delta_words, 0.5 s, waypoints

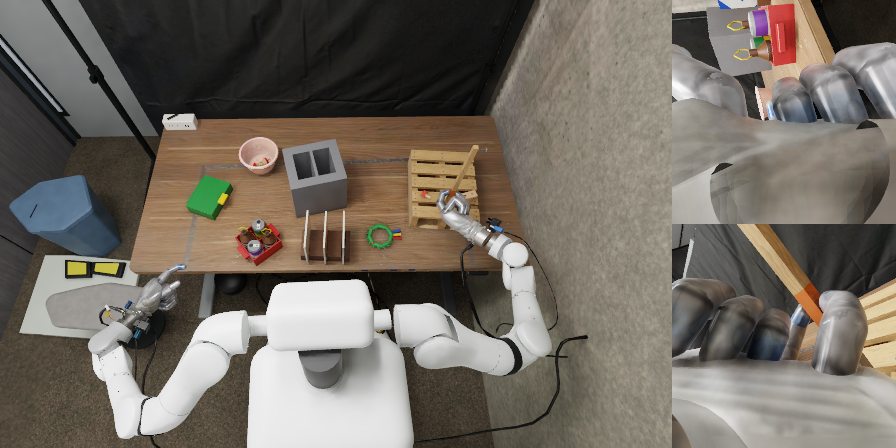R 375 1134 712, 7 -13 99, 99 10 -6, 11, tips -44 -159 215, -46 -192 218, -19 -163 137, 2 -167 131, 22 -172 125. L -511 1220 439, 96 -7 27, -17 65 74, 91, tips -53 115 214, -58 226 214, -11 152 136, 10 155 132, 31 158 127. Camera 1350, -1 89 46, 100 1 0

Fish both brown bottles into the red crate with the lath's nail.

R right 8 down 13 away 2 tipaway 1 tipright 2 close 11t500500500i500500500r500500500 L right 0 open 1t500501500i500500500r500500500
